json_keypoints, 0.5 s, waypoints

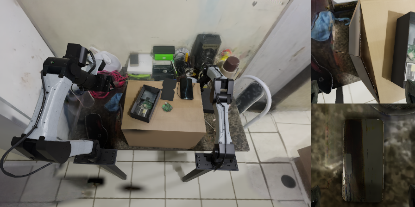R 516 -243 87, -2 43 -90, 100 1 -2, 93. L 245 246 463, 37 -29 -88, -17 -96 24, 93. Camera -174 2 1039, 51 1 -86, 4 -100 1
{"right": {"points": [518.5, -294.7, 195.4, 459.5, -243.4, 88.2, 572.6, -242.1, 86.3]}, "left": {"points": [200.7, 280.6, 569.0, 234.8, 191.8, 476.4, 254.4, 300.0, 449.2]}}

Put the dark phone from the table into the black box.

{"right": {"points": [518.5, -294.7, 195.4, 459.1, -243.4, 88.3, 572.9, -242.0, 86.3]}, "left": {"points": [198.4, 308.0, 579.6, 232.1, 209.7, 495.4, 261.6, 319.3, 462.2]}}
